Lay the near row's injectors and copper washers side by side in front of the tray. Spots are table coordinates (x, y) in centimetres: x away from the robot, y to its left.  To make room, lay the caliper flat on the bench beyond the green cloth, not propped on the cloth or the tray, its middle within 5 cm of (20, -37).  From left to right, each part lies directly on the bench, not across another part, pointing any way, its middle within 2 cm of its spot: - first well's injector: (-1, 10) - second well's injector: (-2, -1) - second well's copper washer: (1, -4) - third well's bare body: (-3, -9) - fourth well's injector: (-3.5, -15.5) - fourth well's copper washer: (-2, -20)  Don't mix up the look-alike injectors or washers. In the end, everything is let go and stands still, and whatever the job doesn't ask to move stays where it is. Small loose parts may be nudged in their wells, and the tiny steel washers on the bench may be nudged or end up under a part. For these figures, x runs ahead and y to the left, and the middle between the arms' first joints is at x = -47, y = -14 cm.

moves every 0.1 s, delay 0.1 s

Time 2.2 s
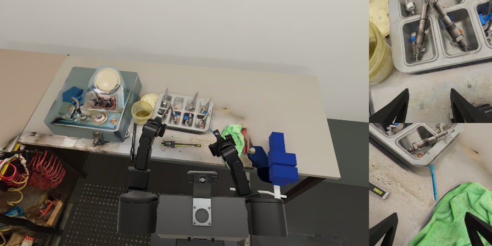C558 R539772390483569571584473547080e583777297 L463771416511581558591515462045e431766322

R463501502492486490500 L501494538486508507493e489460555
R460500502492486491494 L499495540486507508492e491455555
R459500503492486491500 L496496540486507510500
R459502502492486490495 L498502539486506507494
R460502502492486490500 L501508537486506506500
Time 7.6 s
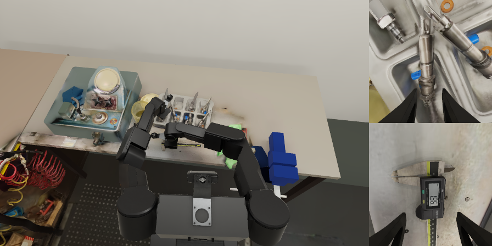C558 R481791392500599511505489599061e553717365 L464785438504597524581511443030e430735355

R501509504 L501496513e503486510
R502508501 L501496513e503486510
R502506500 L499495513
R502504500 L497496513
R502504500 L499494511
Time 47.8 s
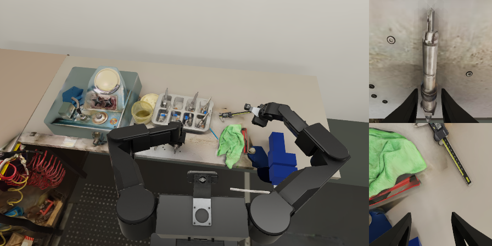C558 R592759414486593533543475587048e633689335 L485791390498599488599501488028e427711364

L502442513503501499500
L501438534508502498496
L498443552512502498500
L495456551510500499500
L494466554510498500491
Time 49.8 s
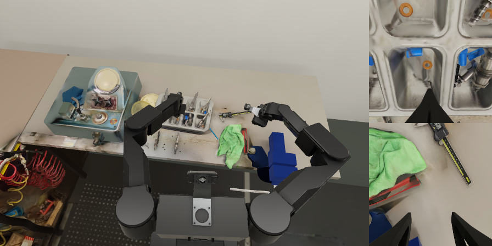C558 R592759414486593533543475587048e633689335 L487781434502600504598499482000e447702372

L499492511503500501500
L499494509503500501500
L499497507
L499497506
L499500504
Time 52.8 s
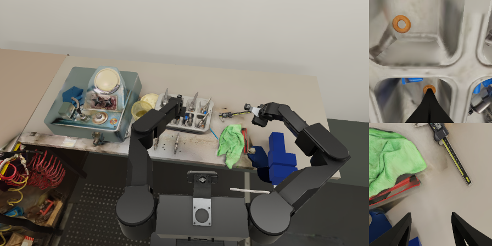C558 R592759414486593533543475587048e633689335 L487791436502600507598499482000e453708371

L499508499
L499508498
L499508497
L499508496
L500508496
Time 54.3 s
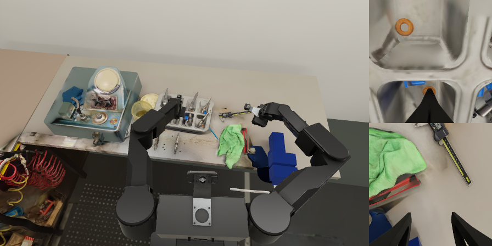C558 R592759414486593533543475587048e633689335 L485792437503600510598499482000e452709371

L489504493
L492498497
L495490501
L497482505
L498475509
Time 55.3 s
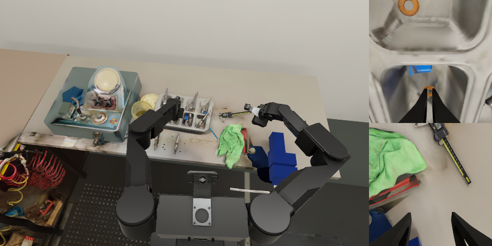C558 R592759414486593533543475587048e633689335 L484792433501600503598499482008e450708371

L499482510502500500516
L499485510503500500510
L499487508502500500514
L498487508502500500510
L498486509502500500506
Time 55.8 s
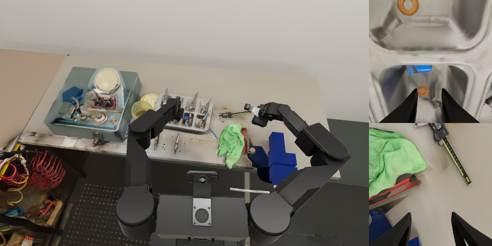C558 R592759414486593533543475587049e633689335 L483792433501600502598499482031e450708371

L499486508
L499486509
L499486508
L499486508
L499486508
L500486508
L500486508
L501487508
L500487507502500500492
L499488507502500500492
L500488507502500500487
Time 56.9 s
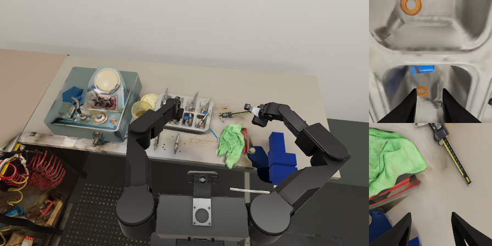C558 R592759414486593533543475587049e633689335 L483792433501600502598500483026e450708371

L501487508502500500493
L501487508
L501487507
L501487507
L500487507
L500485509
L500483510
L500481510
L501479511
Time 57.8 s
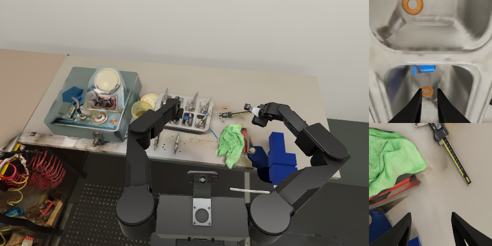C558 R592759414486593533543475587049e633689335 L483792433501600502598500483018e450708371

L501476513
L501474515
L501472517503500499500
L501469518504500499500
L501469519505499500500
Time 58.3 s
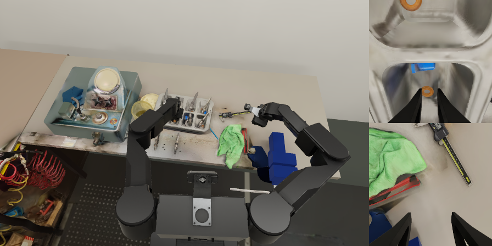C558 R592759414486593533543475587049e633689335 L483792432501600500598499482018e450708371

L501470519505500500500
L502470518505500500500
L501470519505499500500
L502470519505500499500
L502470519505500499500
L501470518505500500500
L501469519505499500500
L502470519505500500500
L502470519505500499500
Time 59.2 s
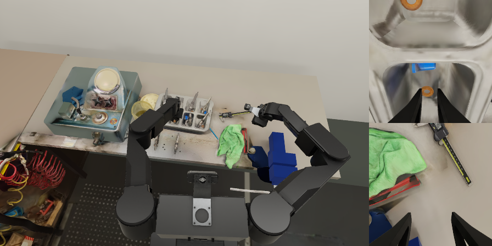C558 R592759414486593533543475587049e633689335 L483792432501600499598499482018e450708371

L501470519506500499500
L501470519506499500500
L501470518505500500500
L501470518505500499500
L502470518505500499500
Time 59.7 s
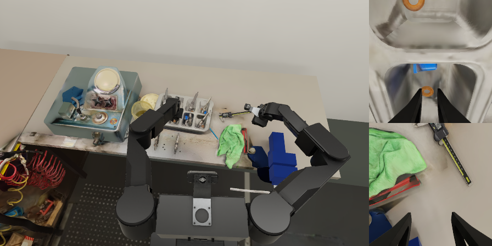C558 R592759414486593533543475587049e633689335 L482792433500600499598499482018e450708371

L502470518505500499500
L502470518505500499500
L502470518505500499500
L502470518505500499500
L502470518505500499500
L502470518505500499500
L501474516505500500500
L501484509
L501495502
hold
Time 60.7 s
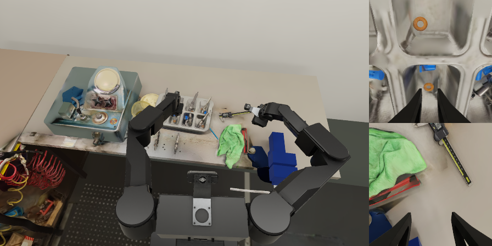C558 R592759414486593533543475587049e633689335 L483784437501600504598500483018e450704372

hold
L499502499500500500508
L499506497500500500508
L499509495500500500513
L501513493499500500509
L500515491498501500506
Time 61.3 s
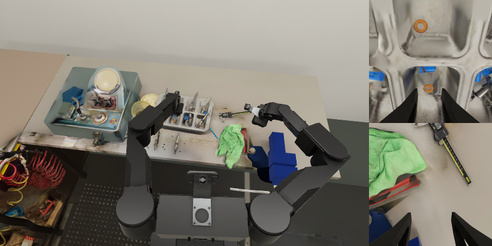C558 R592759414486593533543475587049e633689335 L483784438501600505599500483031e450704372

L498518489
L498521488
L498523486
L498524486
L497527484497500500500
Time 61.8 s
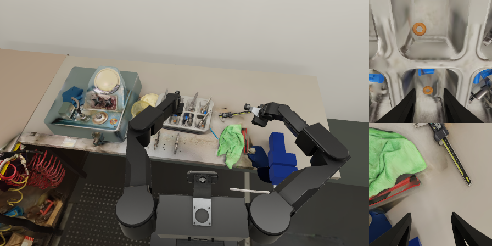C558 R592759414486593533543475587049e633689335 L484784438501600507598500482034e450704372

L497529482496500500500
L497532479495500500500
L498532479495500500500
L498535477494501500500
L498538476494500500500
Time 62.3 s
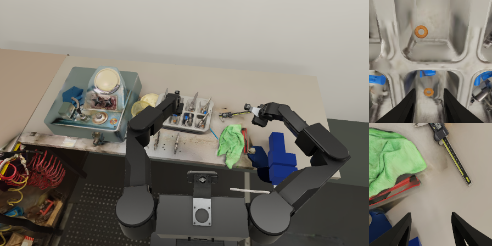C558 R592759414486593533543475587049e633689335 L483784439502600509598500483034e450704372

L497538476494500501500
L497538475493500501500
L498537476493501500500
L498536476494500500500
L497536477494500500500
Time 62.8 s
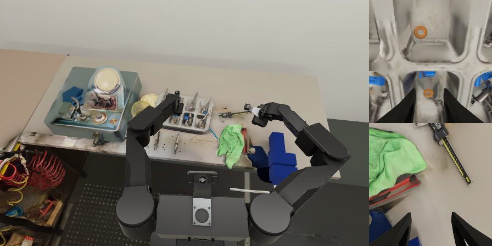C558 R592759414486593533543475587049e633689335 L483785439502599510599500483034e449704372

L498536476493501500500
L497536476493500500500
L497536477493500501500
L497536477493500501500
L498536477494500500500
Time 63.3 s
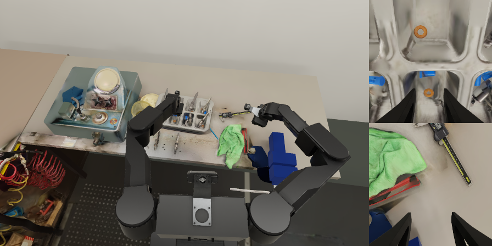C558 R592759414486593533543475587049e633689335 L483785439502600510598500482034e449704372

L498536477494500500500
L498536476494500500500
L497536477493499500500
L498536476493500500500
L498536477494500500500
L499536477494500500500
L498536476493500500500
L498536476493500500500
L498536477493500500500
L498536477494500500500
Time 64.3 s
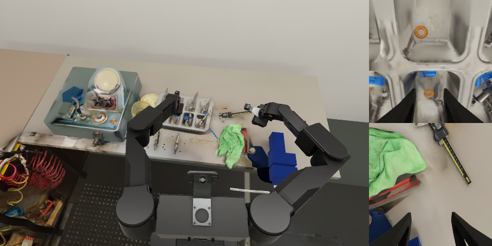C558 R592759414486593533543475587049e633689335 L483785439502599510598500482034e449704372

L498536477494499501500
L498536476493500500500
L499536476493500500500
L498536477493500500500
L498536477494500500500
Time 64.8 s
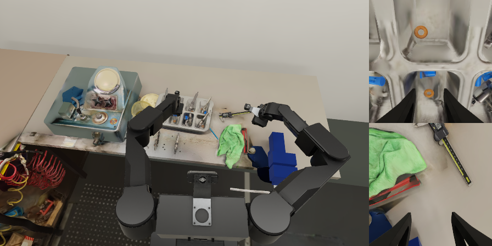C558 R592759414486593533543475587049e633689335 L483785439502599510598500482034e449705371

L499536477494500500500
L497539473492500500500
L496543470492500500500
L496542471492499500500
L497542470492500500500
L499540471493500500500
L499540471492500500500
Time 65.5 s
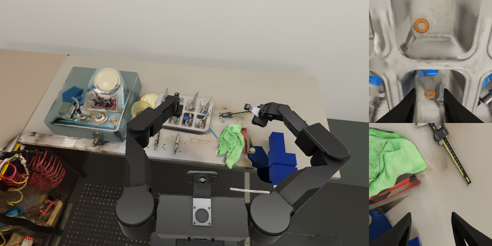C558 R592759414486593533543475587049e633689335 L482787437501600509598500483034e449706371

L499539472492501500500
L498537475493500500500
L497531479494500500500
L498527482495500500500
L498527482495500500500
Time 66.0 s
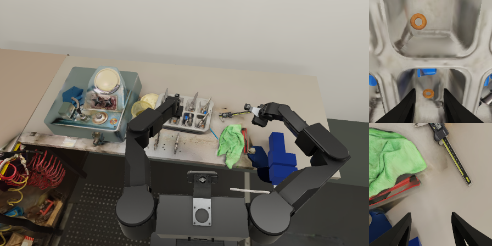C558 R592759414486593533543475587049e633689335 L483788436502600508598500482034e448707371

L498527482495499500500
L498527482495499500500
L498527481495500500500
L498527481495500500500
L498527482495500500500
L497527481495500500500
L497527482495499500500
L498527481495500500500
L498527481495500500500
L498527481495500500500
L498527481495500500500
L498527481495500500500
L498526482495500500500
L499519487496500500500
L499512492
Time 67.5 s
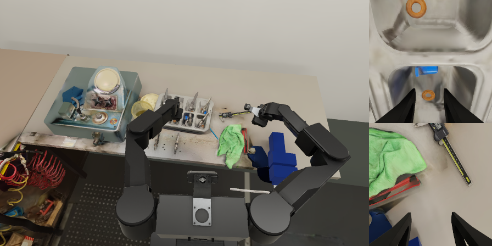C558 R592759414486593533543475587049e633689335 L482792434502600506598499482034e448708371

L499512492
L499512492498500501494
L499512492498500501494
L500512492498500500489
L502512492497501500489
L502512491497501500489
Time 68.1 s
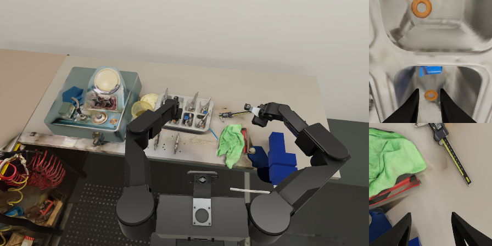C558 R592759414486593533543475587049e633689335 L481792434501600506599499483020e447708371

L501512492498500500490
L502512492498500500492
L503512491498501500493
L503513491498501500495
L504513491497501500495
